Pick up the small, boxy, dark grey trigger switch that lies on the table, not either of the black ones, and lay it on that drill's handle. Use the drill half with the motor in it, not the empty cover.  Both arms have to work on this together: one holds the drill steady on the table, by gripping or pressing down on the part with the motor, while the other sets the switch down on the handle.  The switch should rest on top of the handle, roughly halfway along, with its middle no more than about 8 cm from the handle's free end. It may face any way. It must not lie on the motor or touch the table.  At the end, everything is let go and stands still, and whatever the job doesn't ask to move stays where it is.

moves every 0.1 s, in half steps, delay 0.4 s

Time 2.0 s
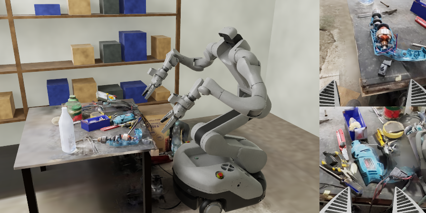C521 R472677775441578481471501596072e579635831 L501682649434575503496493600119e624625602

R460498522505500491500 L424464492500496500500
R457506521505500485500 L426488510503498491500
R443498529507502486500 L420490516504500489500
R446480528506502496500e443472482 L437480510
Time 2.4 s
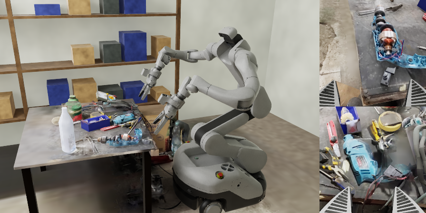C521 R464680780450585484471501596072e566618835 L488683649441580502495493600119e604611599

R433470515502502494500e425528455 L445492517501500496500
R425474508501500492500 L440510521503498492500e429462534
R420482504502498488500e393526418 L428508524503498492500e419452544
R435480492501498492500e417498439 L436482507
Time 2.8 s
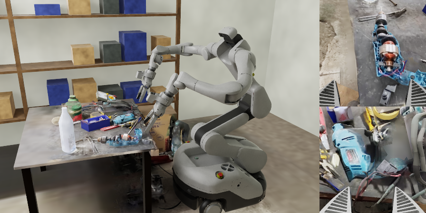C521 R461686784461591488471500596072e557608834 L476683650446584503493492599119e590605602

R434480489500498494500e424464450 L444496514501496503500
R435492498501500492500 L443522518500494500500
R432488500501502492500 L439526523500494500500e446482551
R443476493499502496500 L453514519e459476539
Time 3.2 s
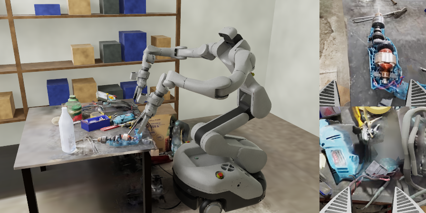C521 R454689789470595492472500596072e544613825 L466686653450587504491491599119e577600609

R452478485499500497500 L456504510501494504500
R469500491500500494500 L463514508501494503500
R474506489500500494500 L473522512
R481504489501500496500 L478518509
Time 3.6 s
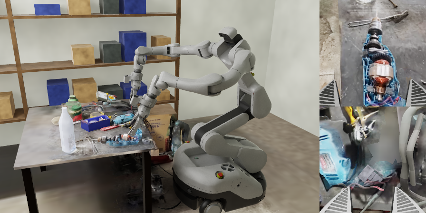C521 R446694791480598495472500596072e531606815 L456691657451587502488491599119e569598617

R488508492501498496500 L483512507499498502500
R493510495501498496500 L485508505
R494506494501500496500e486482478 L488508504500498500500e488490517
R493504495e488480481 L490510503e488488517
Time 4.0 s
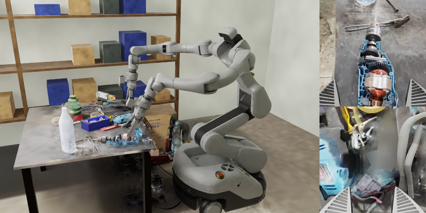C521 R440695790485599495472500596072e523601806 L450694658450587501485490598119e564597622

R476488489497500501500 L484498503
R486498493 L488500504500498500500
R491504497 L490504505
R492504497501500498500 L490504503
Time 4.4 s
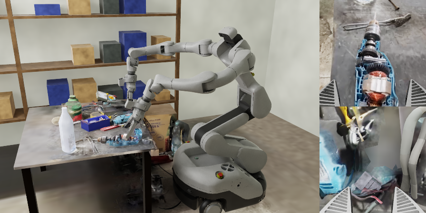C521 R441698791489599497472500596072e521600801 L448697659450587500485491598119e562597625

R496502501e494490487 L494500500
R494496494e498490499 L496498499
R486488493
R492496497
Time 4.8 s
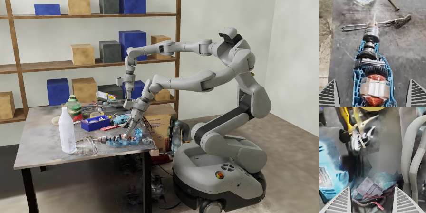C521 R439698790490599496472501596072e519599797 L446698660451587500484491598119e560596628

R494498498
R496498499
R496498499
R496498499
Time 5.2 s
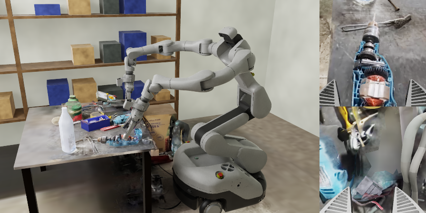C521 R439699790491600497472501596072e518598795 L446698660451587500484491598119e560596629

R496498499
R496498499
R496498499
R496498499
R497498497
R497498497
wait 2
R506522496499498502500 L484518503500498500500
R512544491499496502500 L471536505
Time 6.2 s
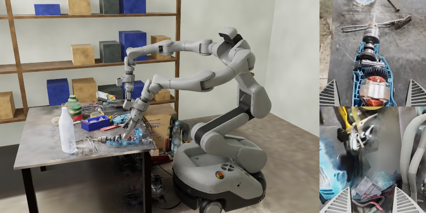C521 R438698790490599497472500596072e518598796 L445698660450587500484491598119e560596629

R520558498 L476544507
R517556500500498500500 L485544507
R513550500 L494540504
R509542503 L502538505e499520515
R506532502 L503530503e502520507
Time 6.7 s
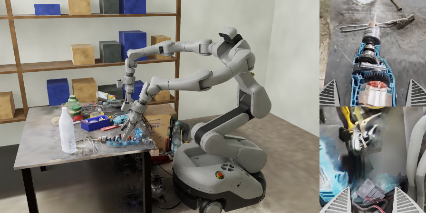C521 R439703788489599496470500596072e519600798 L442703660450587499483491598119e557596634

R506526500 L508530507
R506516502503498499495 L511520506503500499495
R505510504503498499495e498492499 L508512503501500498495
R505508504501500498493e497488501 L504506499500498500493e499498502
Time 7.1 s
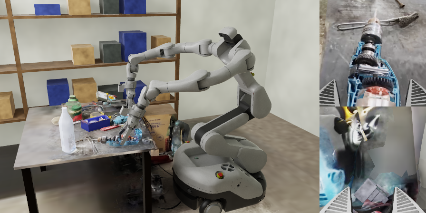C521 R440712788488599495470501595072e521604799 L439709660449586499482491598119e555599640

R494494498499500502493 L504504501500500500493
R495496496499500502495 L497494497500500500493
R499500502500500500495 L499498497500500500493
R490498503500500500507 L501502503500500500493
